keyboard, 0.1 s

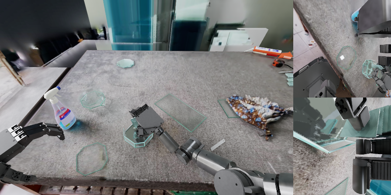R -48 626 461, -30 88 36, 17 42 -89, 0, tips -62 -90 110, -63 -102 126, -32 -96 100, -6 -90 64. L -373 482 210, 35 93 -7, 16 1 99, 123, tips -61 49 146, -92 187 127, -70 213 122, -11 105 32. Base. Camera 679, -1 69 72, 100 1 0

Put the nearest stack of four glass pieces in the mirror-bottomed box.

R> f1 L> f1
